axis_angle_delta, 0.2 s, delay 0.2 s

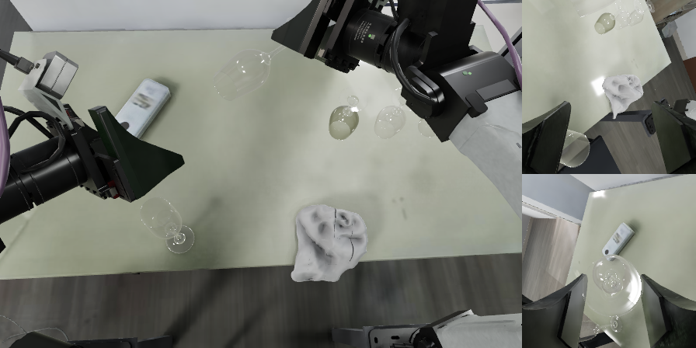R 426 -76 310, 71 63 -32, 28 -67 -69, 55. L 262 115 290, 61 -71 -35, -43 -67 61, 86. Camera 58 -5 718, 37 -3 -93, -4 -100 2

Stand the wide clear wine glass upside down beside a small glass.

right position: 1.4 -3.0 -10.8; rotation: -0.99 -0.09 0.14 41.7; gripper: 1.4
left position: -6.1 3.1 -6.0; rotation: 0.94 -0.23 -0.26 38.8; gripper: 8.7
